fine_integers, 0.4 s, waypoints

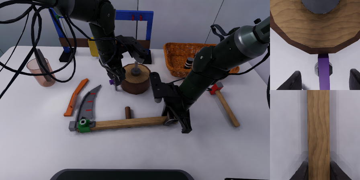R 222 -133 21, -7 27 -96, 99 11 -4, 20. L 356 41 76, 6 -10 -99, -87 -49 -1, 52. Camera -19 -18 439, 65 -3 -76, 0 -100 3
22174,-13332,2055,-19423,-21507,-2242,2006,35550,4085,7600,26668,-15519,1581,5226

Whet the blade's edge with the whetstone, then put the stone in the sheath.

22171,-13335,2042,-19425,-21504,-2238,0,36901,17493,14683,29200,-9202,4537,5576
